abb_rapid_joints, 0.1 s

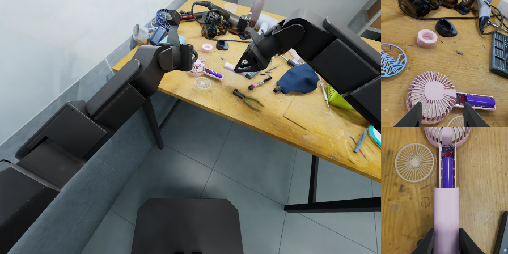R joints -56 36 54 -82 -68 25 70, 630 -137 78, 22 48 -85, 88 -48 -4, 22. L joints 37 -18 -43 96 49 22 -43, 663 20 89, 72 -54 -44, -46 -84 27, 37. Torso joints 60. Base. Camera 217 29 409, 49 -3 -87, 1 -100 4
T_ROB_R: MoveAbsJ [-56.2,36.3,53.9,-82.4,-68.4,25.3,69.8], vmax, fine, tool0;
T_ROB_R: g_MoveTo 21.6;
T_ROB_L: MoveAbsJ [37.3,-17.7,-43.0,95.7,48.6,21.7,-43.4], vmax, fine, tool0;
T_ROB_L: g_MoveTo 37.0;
Set_torso [60.0];
Set_base [0.0,0.0,0.0];

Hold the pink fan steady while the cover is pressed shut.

T_ROB_R: MoveAbsJ [-56.2,36.5,54.5,-82.7,-66.9,25.3,69.7], vmax, fine, tool0;
T_ROB_R: g_MoveTo 0.0;
T_ROB_L: MoveAbsJ [37.6,-17.8,-43.9,95.0,48.0,21.6,-43.5], vmax, fine, tool0;
T_ROB_L: g_MoveTo 37.7;
